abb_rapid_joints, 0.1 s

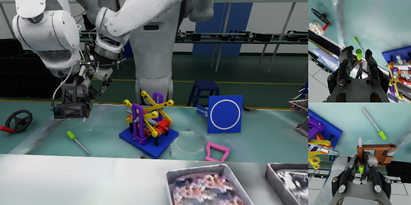R joints -141 79 110 -76 72 13 64, 424 -205 139, -26 2 -97, 9 -100 -5, 18. L joints -25 -102 28 -80 62 -36 -4, 342 -211 157, 7 -42 -90, -20 88 -43, 33. Camera 844 18 394, -87 0 -49, 0 100 0
T_ROB_R: MoveAbsJ [-141.3,78.9,109.6,-75.9,71.6,12.6,64.5], vmax, fine, tool0;
T_ROB_R: g_MoveTo 18.0;
T_ROB_L: MoveAbsJ [-25.4,-102.3,28.0,-80.2,62.0,-35.5,-4.2], vmax, fine, tool0;
T_ROB_L: g_MoveTo 32.9;

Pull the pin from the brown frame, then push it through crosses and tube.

T_ROB_R: MoveAbsJ [-141.3,78.8,109.6,-75.9,71.7,12.6,64.4], vmax, fine, tool0;
T_ROB_R: g_MoveTo 0.0;
T_ROB_L: MoveAbsJ [-24.7,-102.2,27.6,-80.0,62.6,-35.9,-4.5], vmax, fine, tool0;
T_ROB_L: g_MoveTo 0.0;
